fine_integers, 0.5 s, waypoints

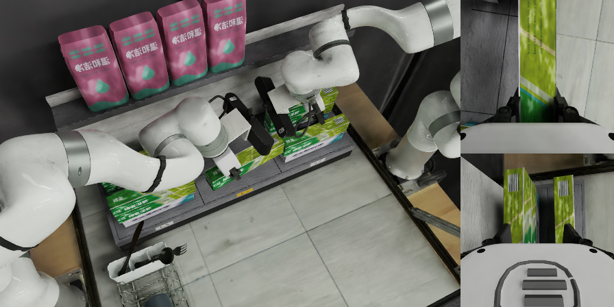R 189 -270 236, 20 -43 -88, -97 0 -23, 72. L 103 18 220, 1 -28 -96, -99 -15 4, 34. Camera -322 210 1070, 47 -21 -86, -40 -92 1
18879,-26959,23646,19977,-21073,7003,7193,10295,1820,22000,22142,-18934,2807,3376

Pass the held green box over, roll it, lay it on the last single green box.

11981,-20078,29016,22808,-24514,8375,8880,5921,2009,28194,22796,-12322,-985,2317
